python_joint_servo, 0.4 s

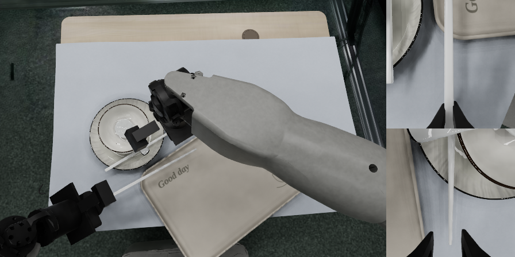R joints -55 -26 77 88 29 -31 84, 549 13 87, 0 0 -100, 88 48 0, 25. L joints -8 49 -23 -119 1 47 45, 393 180 58, 22 -45 -87, -90 -43 -1, 6. Camera 411 21 671, 22 -8 -97, -6 -100 7
right.servo_j([-0.952, -0.458, 1.343, 1.535, 0.501, -0.539, 1.468])
right.gripper.move(0.025)
left.servo_j([-0.135, 0.859, -0.402, -2.079, 0.018, 0.822, 0.782])
left.gripper.move(0.006)

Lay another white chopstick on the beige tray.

left.servo_j([-0.162, 1.031, -0.356, -2.241, 0.066, 0.770, 0.916])
left.gripper.move(0.000)
